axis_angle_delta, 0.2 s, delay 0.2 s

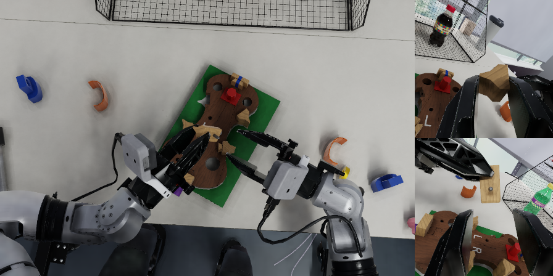R 293 -49 164, 29 95 -7, 88 -23 42, 37. L 295 13 177, 87 -50 0, -42 -74 53, 23. Camera 144 -33 823, 22 5 -97, 21 -98 0

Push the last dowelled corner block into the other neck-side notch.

right position: -0.1 0.5 0.4; rotation: 0.33 -0.27 0.91 1.5; gripper: 3.6
left gripper: 1.2
